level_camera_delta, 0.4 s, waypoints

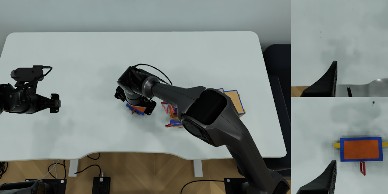R -28 793 317, 3 100 4, 87 0 -49, 99. L -315 650 263, 0 94 35, 100 0 0, 94. Camera 854, 1 92 40, 100 -1 0

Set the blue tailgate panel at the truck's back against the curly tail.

R498545503500500501501 L500500500500500500501
